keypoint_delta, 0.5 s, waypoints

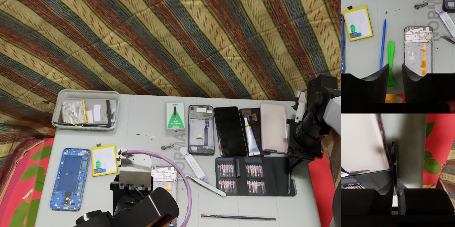R 325 770 259, 0 100 -1, 98 0 -22, 5. L -66 707 160, 2 69 73, 100 2 -5, 25. Camera 784, 1 89 46, 100 -1 0

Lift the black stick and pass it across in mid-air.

R505469499505501499495501502 L500500500504500500495500500
